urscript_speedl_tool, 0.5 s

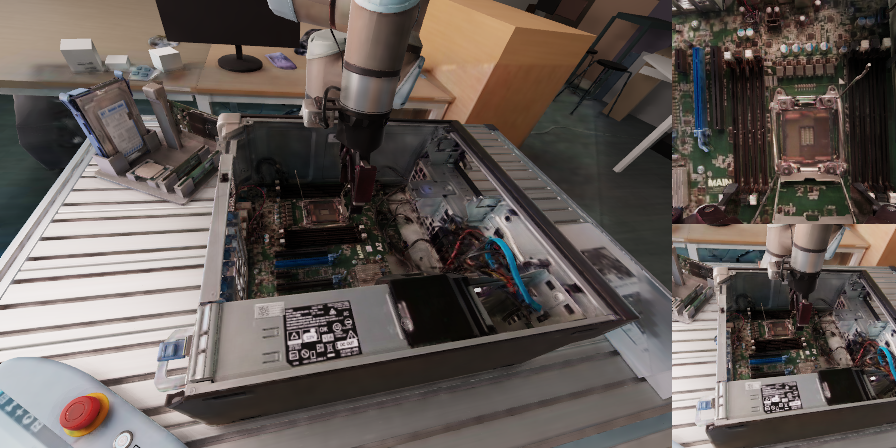R 66 333 364, 1 100 -8, -15 8 98, 87. Camera 410, 10 75 66, 99 -13 0

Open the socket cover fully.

speedl(in_tool([-0.012, 0.001, 0.002, 0.00, 0.00, 0.00]), a=5)
rq_move(0)
